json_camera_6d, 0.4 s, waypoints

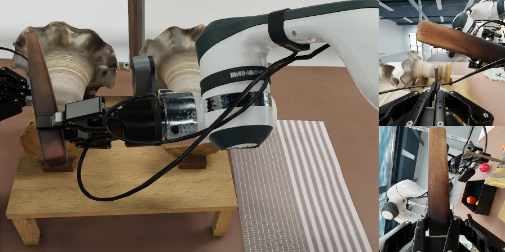R -216 5 581, -99 6 -15, -11 43 90, 41. L -276 -55 714, 98 5 21, 11 74 -66, 6. Camera 812, 9 -67 -74
{"right": {"position": [-0.216, 0.005, 0.581], "rotation": [-0.125, -0.900, 0.418, -0.112, 0.431, 0.895], "gripper": 0.041}, "left": {"position": [-0.276, -0.055, 0.714], "rotation": [0.190, -0.672, -0.716, 0.109, 0.739, -0.664], "gripper": 0.006}}

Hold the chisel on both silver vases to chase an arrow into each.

{"right": {"position": [-0.220, 0.005, 0.584], "rotation": [-0.122, -0.904, 0.411, -0.127, 0.425, 0.896], "gripper": 0.002}, "left": {"position": [-0.277, -0.053, 0.716], "rotation": [0.191, -0.669, -0.718, 0.093, 0.741, -0.665], "gripper": 0.000}}
